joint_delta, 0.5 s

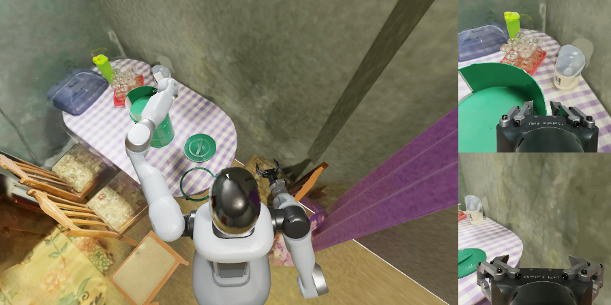R joints -106 73 32 129 14 -14 -2, 415 -216 226, 95 16 -27, 16 -99 -3, 102. L joints -31 -62 85 -42 -145 22 -51, 839 390 360, 60 38 -70, 54 -84 0, 31. Camera -190 29 1470, 47 -3 -88, -5 -100 1

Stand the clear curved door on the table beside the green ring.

L502500503504494508501513
